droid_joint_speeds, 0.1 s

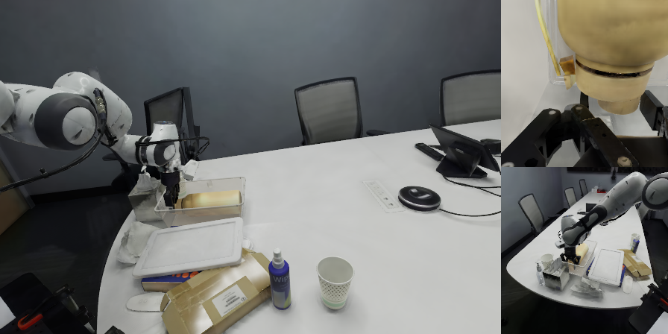R joints 11 70 11 -69 -7 132 -105, 660 254 55, -11 7 -99, -83 -56 6, 54. Camera 132 -537 658, 71 52 -46, 54 -83 -11

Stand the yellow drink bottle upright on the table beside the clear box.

[0.00, 0.00, 0.00, -0.01, 0.00, 0.01, 0.00, 0.39]
